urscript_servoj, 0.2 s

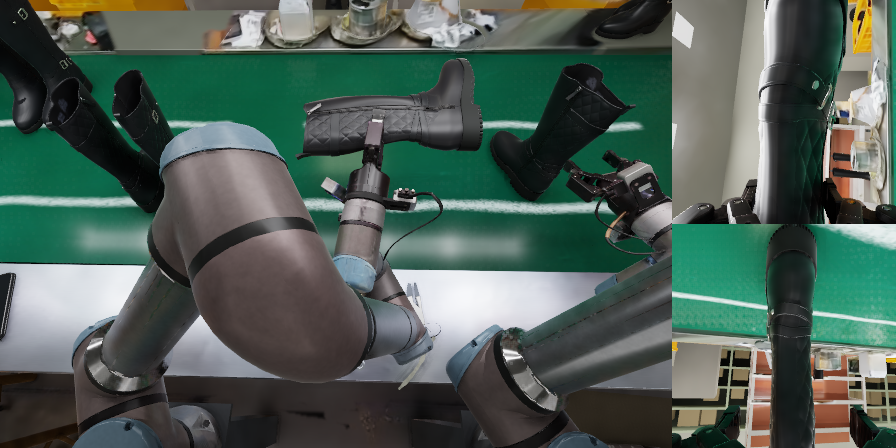R joints 30 -60 133 -213 -20 -40, 562 -511 207, 95 25 -21, -26 97 -3, 88. L joints 26 -47 112 -264 -38 -76, 565 -58 302, 97 -16 20, 19 -7 -98, 55. Camera 79 3 780, 48 3 -88, 3 -100 -2
servoj([0.5264, -1.0498, 2.3272, -3.7109, -0.3487, -0.6942]) # right
rq_move(0) # right
servoj([0.4578, -0.8225, 1.9521, -4.6031, -0.6555, -1.3302]) # left
rq_move(94) # left

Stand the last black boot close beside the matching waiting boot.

servoj([0.5331, -1.0233, 2.3168, -3.7361, -0.3526, -0.6841]) # right
rq_move(211) # left
